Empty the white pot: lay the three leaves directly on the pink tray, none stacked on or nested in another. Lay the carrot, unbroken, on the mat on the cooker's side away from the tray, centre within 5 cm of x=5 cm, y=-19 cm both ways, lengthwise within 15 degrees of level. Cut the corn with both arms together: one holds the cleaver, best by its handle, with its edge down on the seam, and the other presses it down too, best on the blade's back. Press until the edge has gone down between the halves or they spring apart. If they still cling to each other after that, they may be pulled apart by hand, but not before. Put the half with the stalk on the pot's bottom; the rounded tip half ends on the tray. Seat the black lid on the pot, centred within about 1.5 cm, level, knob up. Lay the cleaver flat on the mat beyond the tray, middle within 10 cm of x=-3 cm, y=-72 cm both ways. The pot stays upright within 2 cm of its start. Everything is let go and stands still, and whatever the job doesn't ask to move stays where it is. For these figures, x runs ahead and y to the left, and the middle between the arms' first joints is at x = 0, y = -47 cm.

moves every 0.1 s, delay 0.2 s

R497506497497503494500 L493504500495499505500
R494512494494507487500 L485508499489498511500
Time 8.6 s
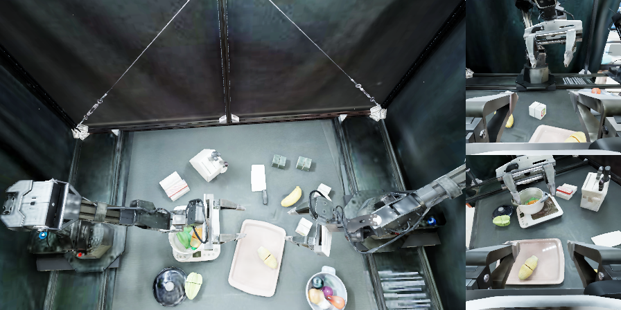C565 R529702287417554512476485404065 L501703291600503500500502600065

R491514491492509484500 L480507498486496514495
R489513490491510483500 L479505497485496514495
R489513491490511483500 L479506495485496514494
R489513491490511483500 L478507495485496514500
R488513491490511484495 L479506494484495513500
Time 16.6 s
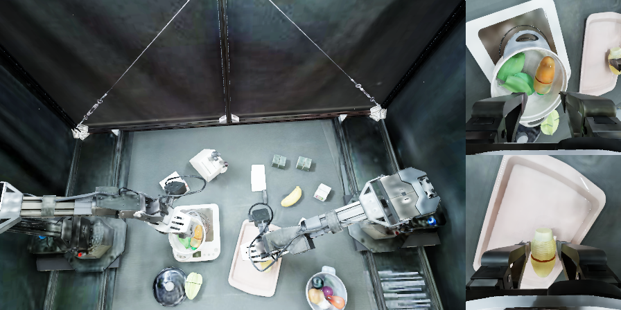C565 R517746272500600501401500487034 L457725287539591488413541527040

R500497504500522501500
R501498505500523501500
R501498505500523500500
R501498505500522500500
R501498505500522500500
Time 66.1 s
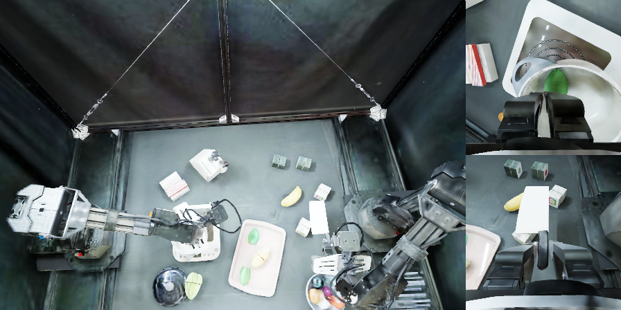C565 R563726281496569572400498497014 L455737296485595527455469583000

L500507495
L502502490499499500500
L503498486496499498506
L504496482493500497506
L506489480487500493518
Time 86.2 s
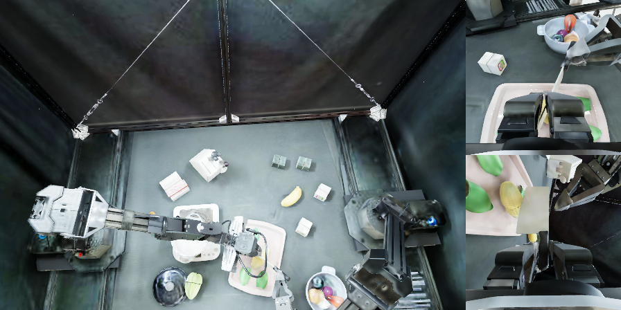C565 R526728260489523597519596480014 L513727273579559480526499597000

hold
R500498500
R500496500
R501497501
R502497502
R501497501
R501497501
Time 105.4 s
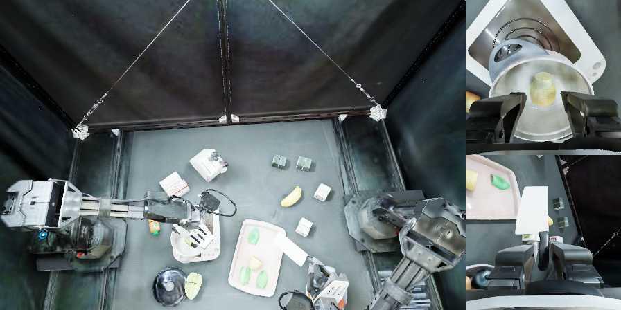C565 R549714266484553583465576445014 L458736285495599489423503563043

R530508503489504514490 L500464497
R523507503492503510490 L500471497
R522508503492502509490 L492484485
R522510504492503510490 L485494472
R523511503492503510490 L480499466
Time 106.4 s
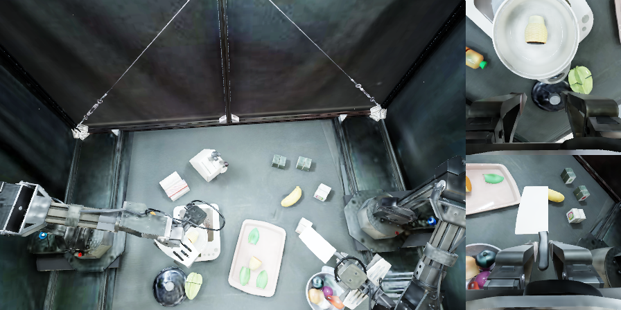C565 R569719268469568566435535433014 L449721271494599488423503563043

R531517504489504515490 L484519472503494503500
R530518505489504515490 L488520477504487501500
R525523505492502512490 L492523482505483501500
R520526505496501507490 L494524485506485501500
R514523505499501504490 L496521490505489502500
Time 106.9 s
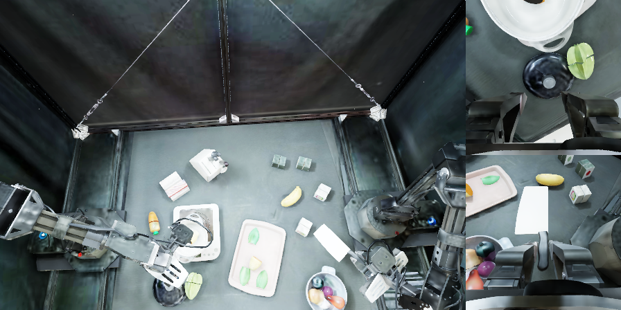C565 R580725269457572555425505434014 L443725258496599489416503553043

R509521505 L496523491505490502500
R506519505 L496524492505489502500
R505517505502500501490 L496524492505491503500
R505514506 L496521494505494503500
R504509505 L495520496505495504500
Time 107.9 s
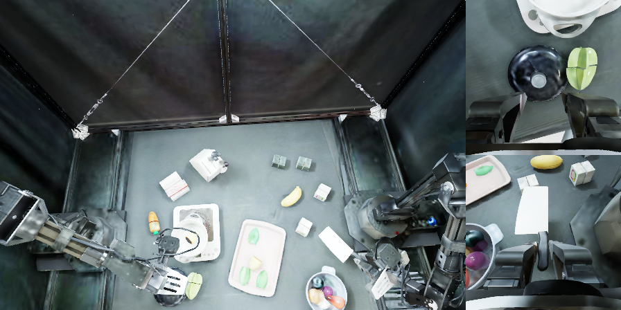C565 R585735269453572551424496435014 L443733251503600495403504523043

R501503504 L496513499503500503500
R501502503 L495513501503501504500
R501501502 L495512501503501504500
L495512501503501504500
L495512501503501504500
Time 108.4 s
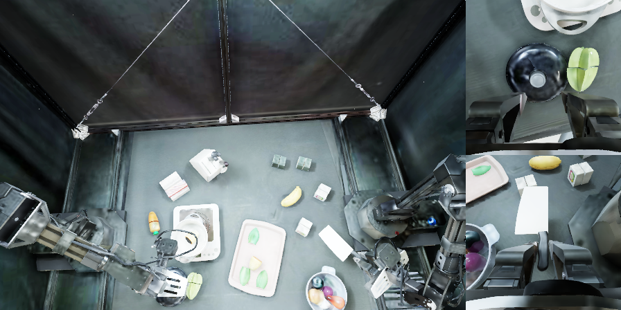C565 R586736270453571552424497435014 L444734250504600497402504519043

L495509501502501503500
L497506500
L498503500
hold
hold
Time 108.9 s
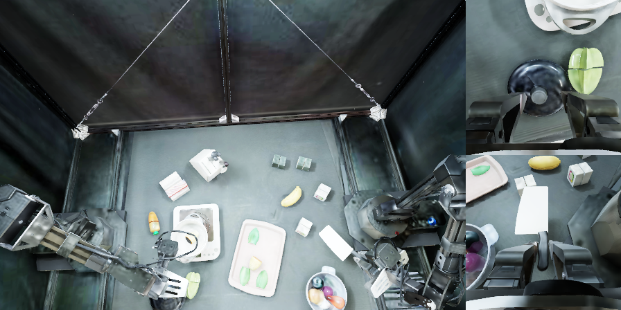C565 R586736270453571553424498435014 L442737250500600499402500520043

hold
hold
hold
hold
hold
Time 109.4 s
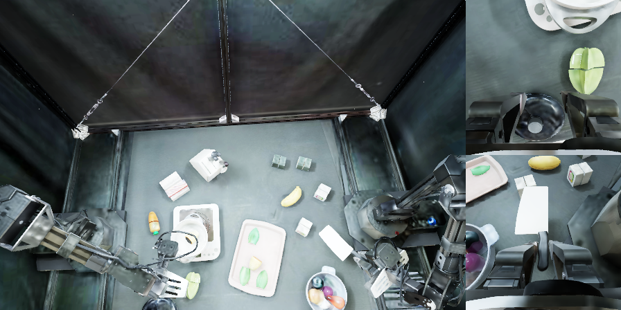C565 R586736270453571553424498435014 L442737250500600499402500520043

R498509502501499500490 L497498491
R497518505 L493496482
R497523504 L489492471
R497523503 L490490466
R498519502 L492490469
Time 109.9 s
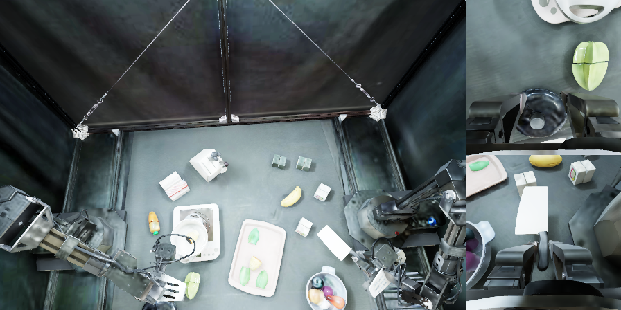C565 R586739271453571553425499434014 L440737247499600500402500520043

R498514501 L494493474
R498510501 L496496478
R498508502 L498498481
R498507502 L498499484499501500500
R498505502 L500498486
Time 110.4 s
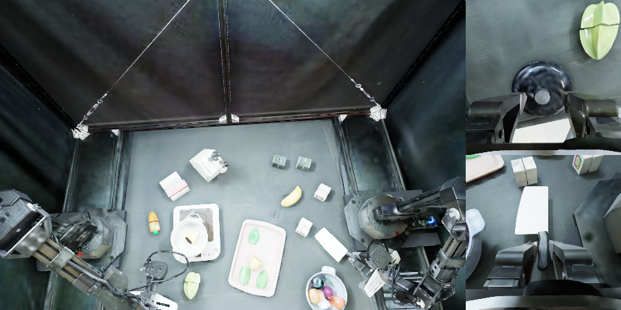C565 R585747271453571552426499433014 L436735236499600500402499520043

R498503502 L501497490
R499503502 L501499492
R499505502 L501501492
R498506503 L502502491
R498507502 L501503491
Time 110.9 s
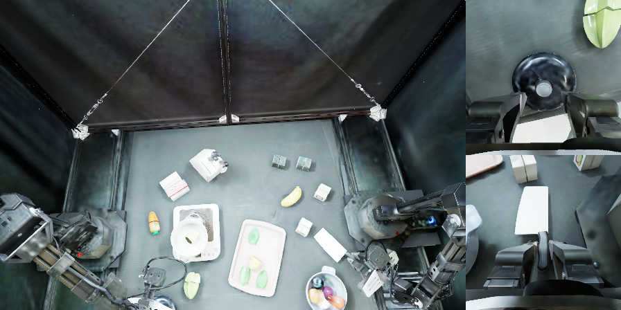C565 R585749271453571552425499433014 L435736232498600500402498521043

R499504503 L502501492
R499502502 L503498494
R499500502 L503497496
R498500502 L503497497
R498500502 L503497496
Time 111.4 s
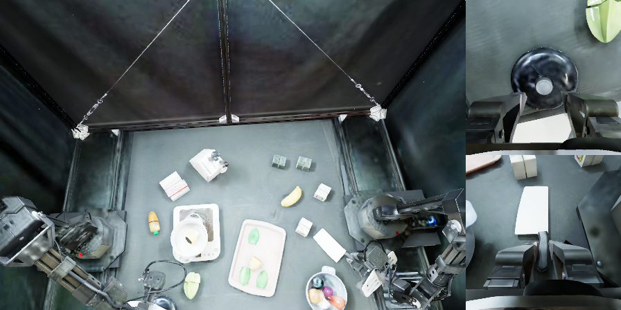C565 R585751271453571552425499433014 L434738231499600500402499521043

R498500502 L503497497
R499500502 L503497497
L502498498
L501498498
hold
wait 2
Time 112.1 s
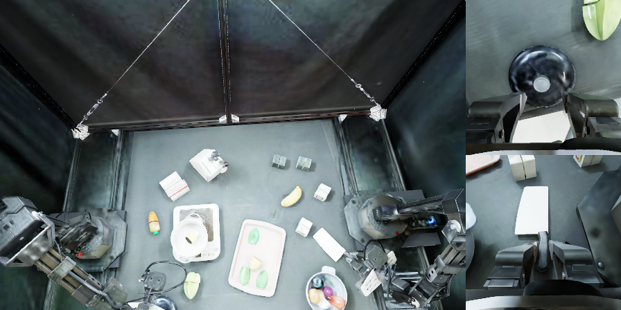C565 R585751271453571553425499434014 L435737230499600499402500521043

R500501500 L500509500
R500503501 L500518499
R500503500 L498523500501500500500
L496523502
R500501500500500500518 L495520503
R500501500500500500518 L496519504
R502489499500500500516 L496513504
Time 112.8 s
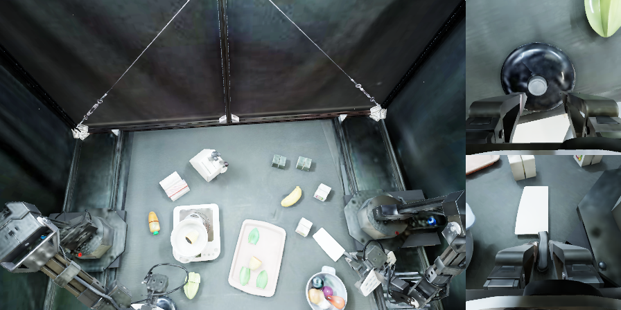C565 R585751271453571553425498434015 L436743228501600498402501521043

R503478497 L495508505
R503466495500500500505 L495505505502500501467
R504460493 L495504505502500501467
R503470492 L496504505502500501478
R503469492498498500507 L497497505501500501487
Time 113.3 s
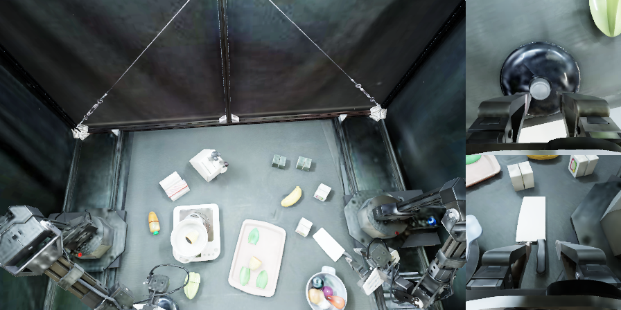C565 R585744272453569555423499436034 L436746228501600498402501520027

R503464492498498499507 L497490505501500501487
R504462492 L497487504501500501487
R504467492 L502476508
R503470492 L507468513
R503480493 L512461517
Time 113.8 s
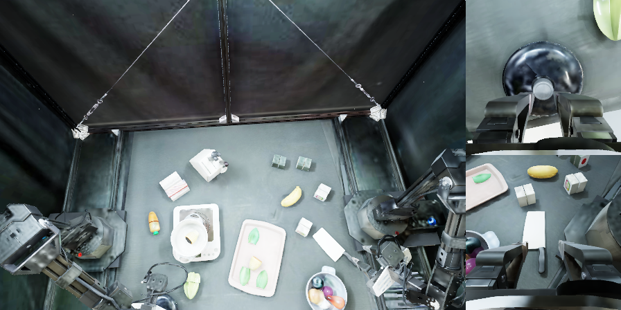C565 R586730272453570555423499436041 L434744230499600501402499521023

R502489493 L515459520
R502495492 L514461519
R502497493 L514461520
R502497493 L514461522
R502497493 L515462522
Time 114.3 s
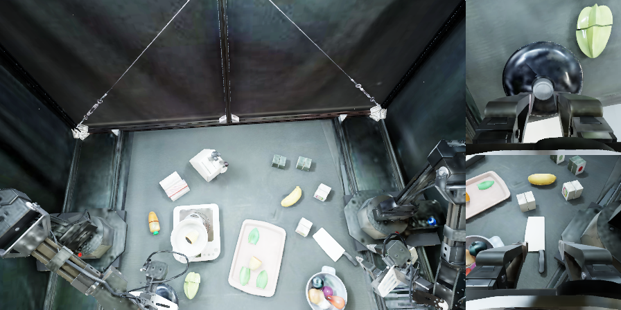C565 R586724272454570555423499436041 L437730237498600501402498521023

R501498495 L517469528
R500499497 L519476532
L520481534
L521486536
L521490538
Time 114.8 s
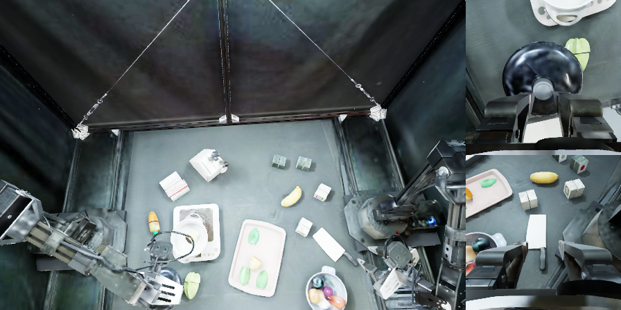C565 R587724270453570553424499435041 L442719249498600500402498522023

L521492538
L521494539
L521495539
L521495538
L515497525
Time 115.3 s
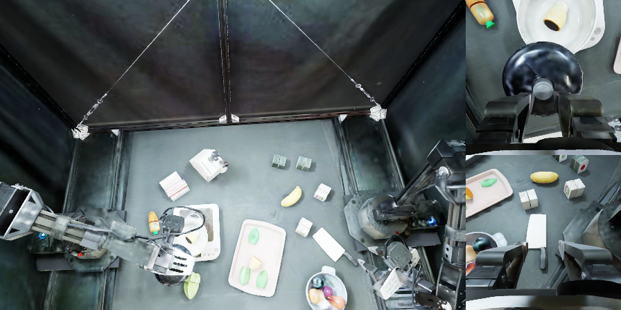C565 R587724270453570553424499435041 L449717265499600500402499522023

L513497521
L513497520
L513497522
L512497521
L511497517
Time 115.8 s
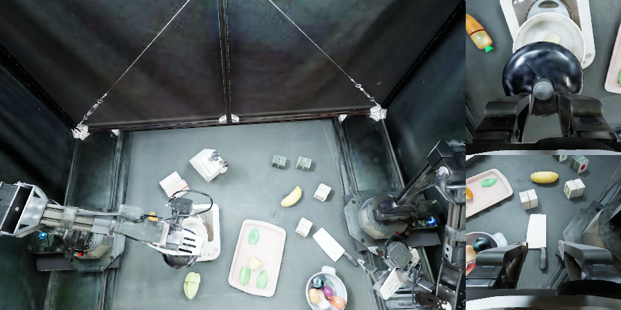C565 R587724270453570553424499435041 L454717275499600500402499521023

L508497511
L507496510
L508496510
L508497511
L508497511
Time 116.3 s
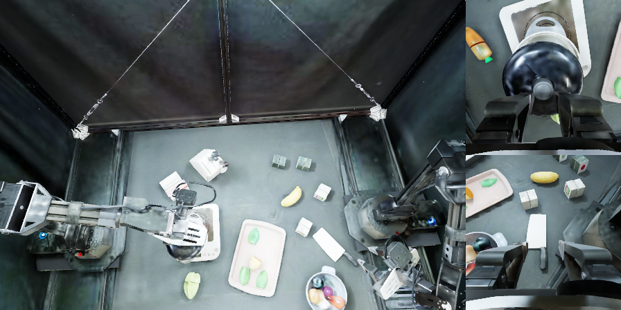C565 R587724270453570553424499435041 L456717281499600500402499521023

L507497511
L507497509
L506497507
L505496505
L504496504
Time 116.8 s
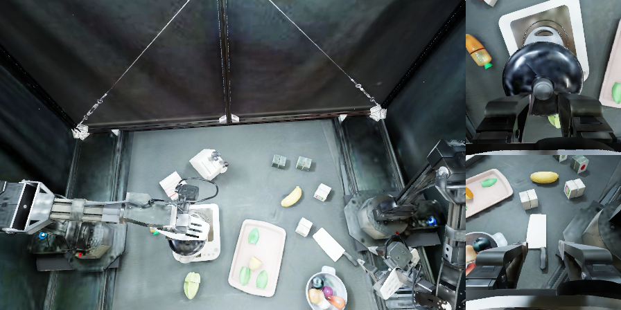C565 R587724270453570553424499435041 L457717284499600500402499521023

L504496503
L504497503
L504497503
L503498503
L502498501
hold
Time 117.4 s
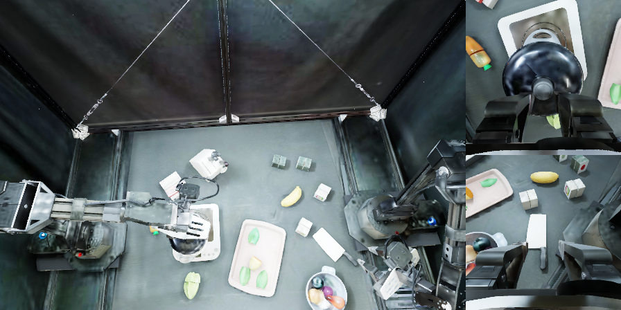C565 R587724270453570553424499435041 L458716284500600500402500521023

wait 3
L499503500
L498506500
L498507500
L496510500
L496512499
L495511499
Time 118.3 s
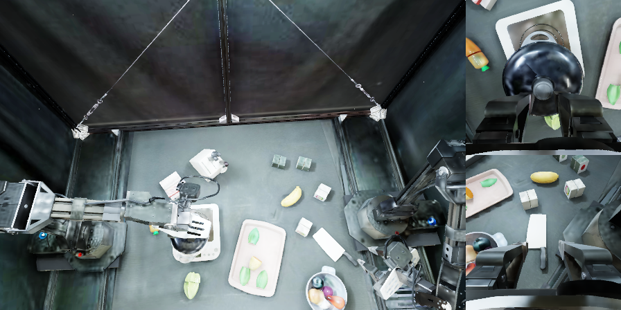C565 R587724270453570553424499435041 L459717285501600500402501521023

L495512499
L495512499
L495512499
L495511499
L495512499
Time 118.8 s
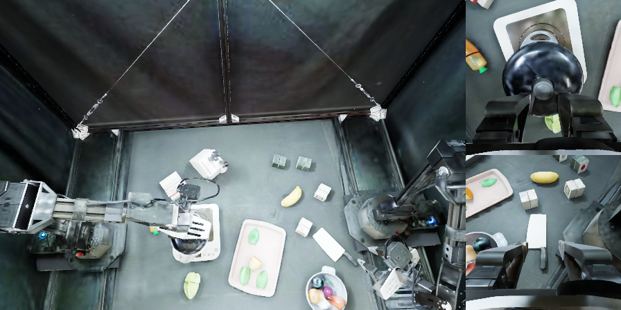C565 R587724270453570553424499435041 L458720285501600500402501521023

L495513499
L496513499
L495512499
L495512499
L494512499
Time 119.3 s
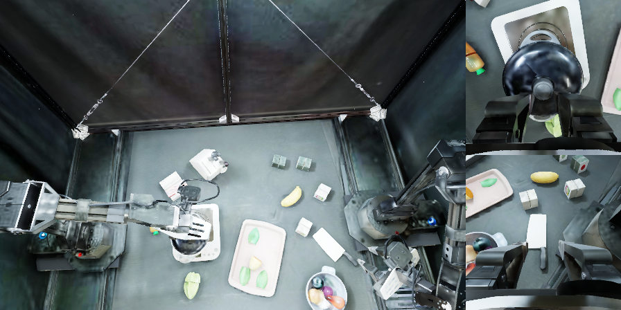C565 R587724270453570553424499435041 L458723285501600500402501521023

L493511499
L500500500500500500490
hold
hold
hold
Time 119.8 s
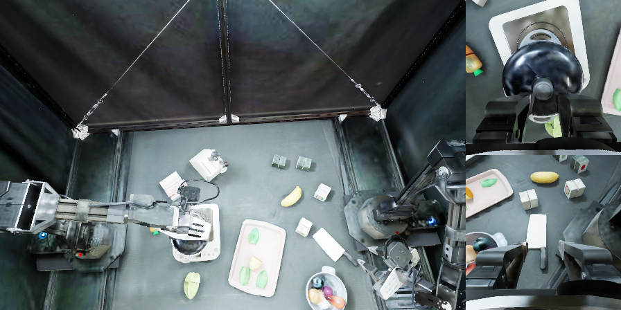C565 R587724270453570553424499435041 L458724285502600500402502521023

L499501500500500500527
L499501500500500500527
L499501500500500500520
hold
hold
L499502500
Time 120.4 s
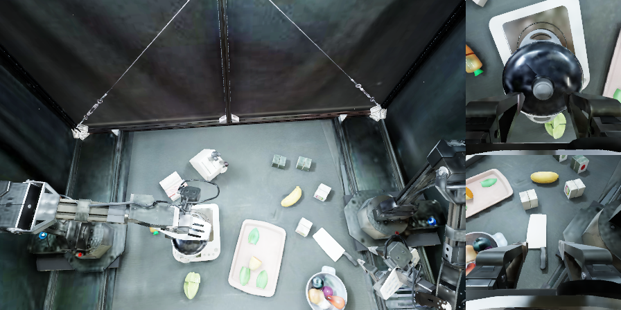C565 R587724270453570553424499435041 L458724285502600500402502521048

hold
L499491500
L498481500
L497464502
L497451504
L488448508
L481449512
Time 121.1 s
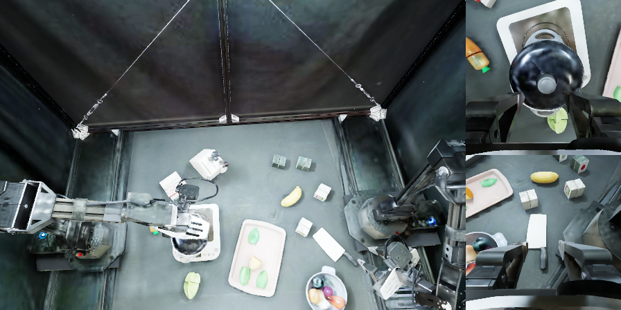C565 R587724270453570553424499435041 L457718285500600500402500521048

L486465509
L494481504
L501491500
L502493499
L502496499
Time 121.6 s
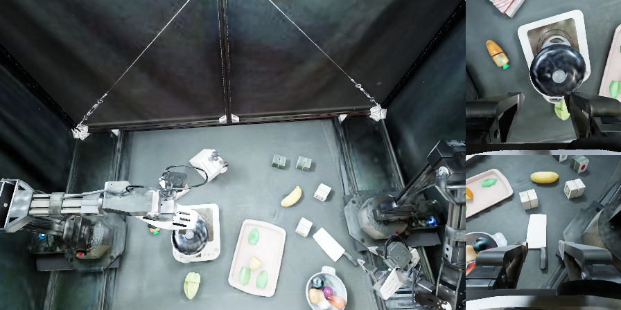C565 R587724270453570553424499435041 L451705288500600500402500521048

L501498499
hold
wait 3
L502505498500492500500
L505510497500483500500
L506514495500478501500
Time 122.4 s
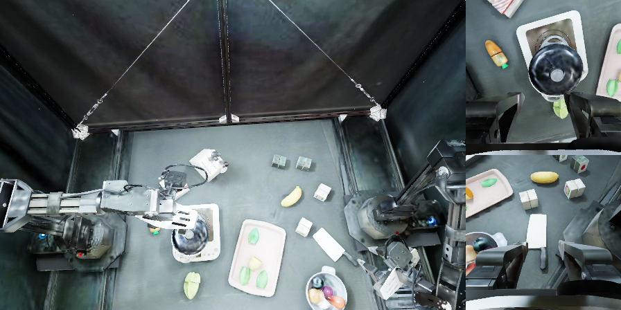C565 R587724270453570553424499435041 L452703288502600500402502519048

L505519494500478502500
L504520493500479503500
L503521493499479503500
L502521493499478503500
L502521494500478503500
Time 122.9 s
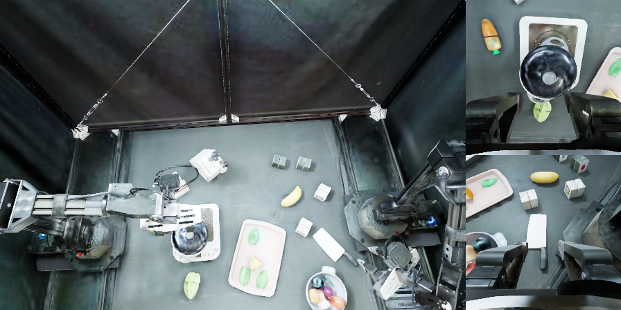C565 R587724270453570553424499435041 L455707286503600500401503486048

L501523494500483503500
L500524494500487503500
L498525496500493503500
L497525497500497503500
L496523498
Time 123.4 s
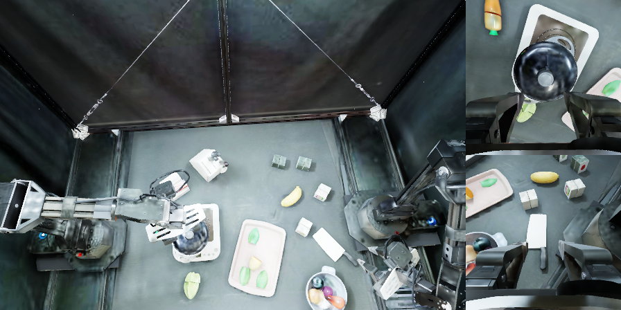C565 R587724270453570553424499435041 L458713285503600499409502459048

L496520498
L495517498
L495515498
L495515498
L495516498
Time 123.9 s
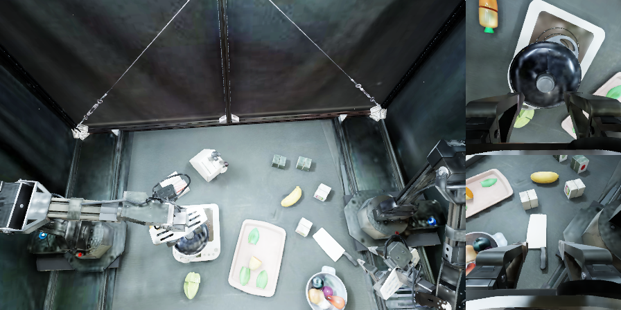C565 R587724270453570553424499435041 L458719284503600499409502458048

L495515498
L494514498
L494511498
L494509498
L494508498
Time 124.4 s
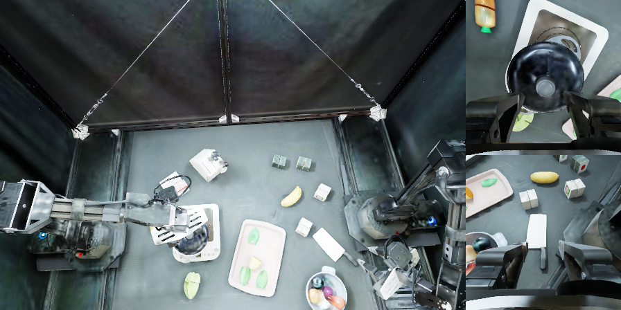C565 R587724270453570553424499435041 L459722284503600499409502458048

L494508498
L496505499
L498503500
hold
hold
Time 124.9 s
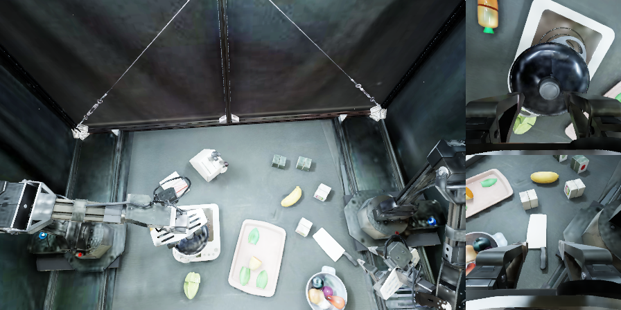C565 R587724270453570553424499435041 L457723284501600499409500458048

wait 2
L500501500500500500495
L500500500500500500495
L500500500500500500494
L500500500500500500494
L500500500500500500494
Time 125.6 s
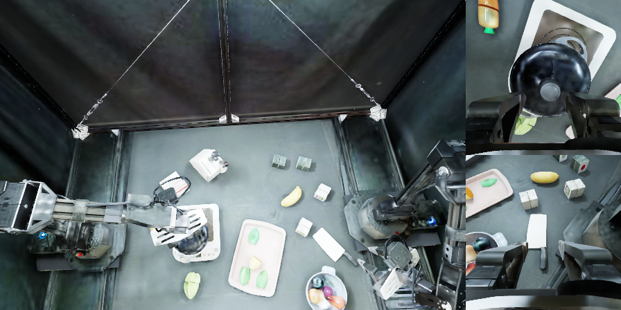C565 R587724270453570553424499435041 L457724284500600499409500458044

L500500500500500500494
L500500500500500500494
L500500500500500500494
L500500500500500500494
L500500500500500500494
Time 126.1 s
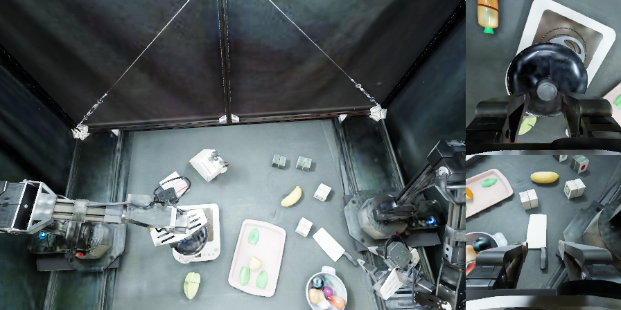C565 R587724270453570553424499435041 L457724284501600499409500458033

L500500500500500500494
L500500500500500500494
L500500500500500500494
L500500500500500500494
L500500500500500500495
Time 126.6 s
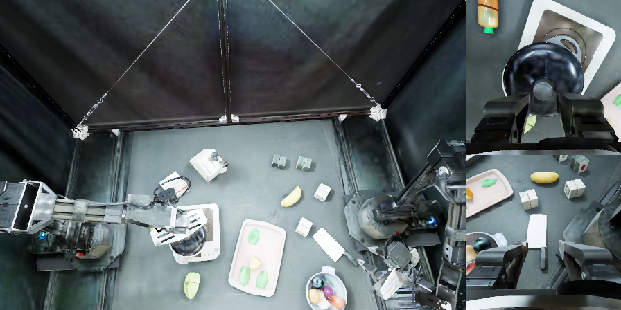C565 R587724270453570553424499435041 L457724284501600499409500458024

L500500500500500500495
L500500500500500500507
hold
hold
hold
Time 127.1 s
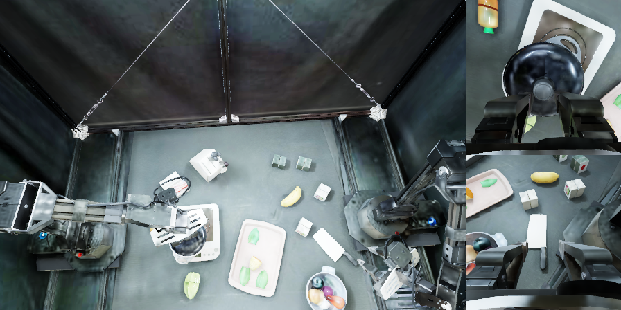C565 R587724270453570553424499435041 L457724284501600499409500458024

hold
L500502500
L500504500
L500504500
L500503500
L500503500500500500522
L499503500500500501522
L500502500500500500514
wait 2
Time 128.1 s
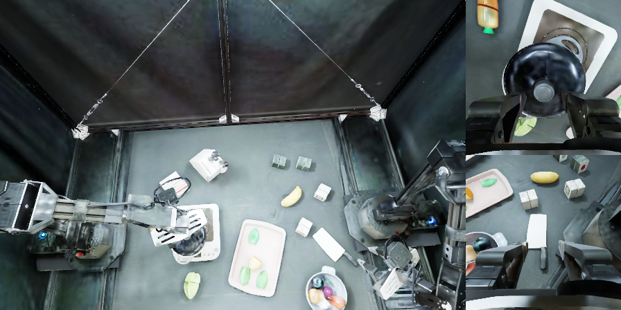C565 R587724270453570553424499435042 L457725284500600499409500458044

hold
hold
L500489500
L500478500
L498466502
L497457504
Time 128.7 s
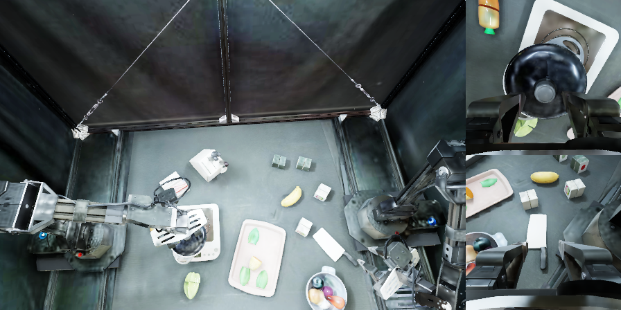C565 R587724270453570553424499435042 L456724284499600499409499458045

L493454508
L490453510
L492460510
L494468509
L498480505
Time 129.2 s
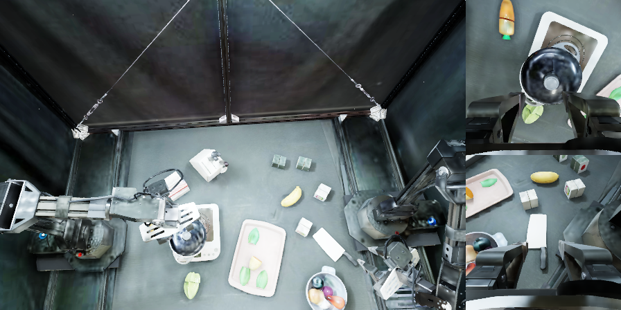C565 R587724270453570553424499435042 L453709285499600499409499458045

L501487504
L502492502
L503492503
L503493502
L503493502
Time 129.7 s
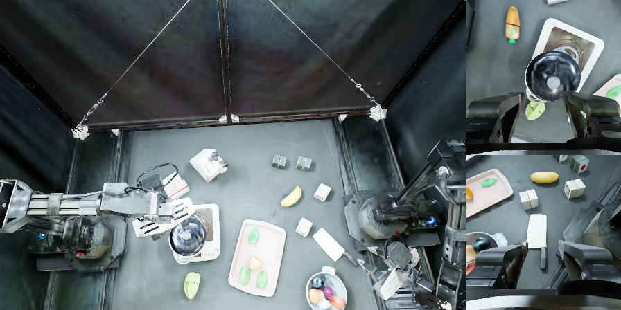C565 R586724270453570553424499435042 L451704287499600499409499458045

L502495502
L501497501
hold
hold
hold
